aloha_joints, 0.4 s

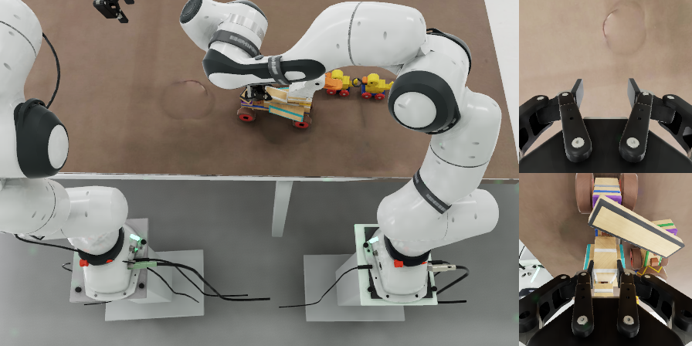R joints 4 24 56 -100 -31 86 -16, 365 -37 115, -5 -47 -88, 99 -10 0, 32. L joints 2 -12 -9 -109 -14 97 96, 487 311 285, -4 -21 -98, -99 14 1, 56. Camera -275 -21 1153, 36 0 -93, 1 -100 0
[0.031, -0.208, -0.161, -1.910, -0.252, 1.686, 1.677, 0.64, 0.066, 0.426, 0.979, -1.750, -0.540, 1.502, -0.272, 0.36]

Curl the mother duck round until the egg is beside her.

[0.031, -0.208, -0.161, -1.910, -0.252, 1.686, 1.677, 0.64, 0.029, 0.385, 0.993, -1.803, -0.552, 1.514, -0.324, 0.00]
